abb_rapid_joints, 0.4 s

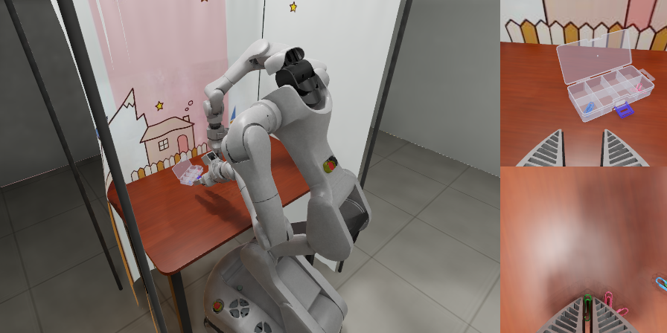R joints 54 -27 -134 -95 -89 52 -9, 470 -158 20, 0 0 -100, -91 41 0, 5. L joints 81 7 33 -142 -10 57 35, 420 27 68, 78 -10 -62, -12 -99 0, 37. Base. Camera -451 792 923, 50 -66 -56, -80 -60 0
T_ROB_R: MoveAbsJ [54.2,-26.9,-134.3,-94.6,-89.1,51.7,-8.9], vmax, fine, tool0;
T_ROB_R: g_MoveTo 5.5;
T_ROB_L: MoveAbsJ [80.8,6.5,32.6,-142.3,-10.1,56.6,34.6], vmax, fine, tool0;
T_ROB_L: g_MoveTo 37.1;
Set_base [0.0,0.0,0.0];

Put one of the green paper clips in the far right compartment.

T_ROB_R: MoveAbsJ [56.4,-27.6,-134.2,-96.0,-88.6,52.8,-9.5], vmax, fine, tool0;
T_ROB_R: g_MoveTo 0.8;
T_ROB_L: g_MoveTo 38.3;
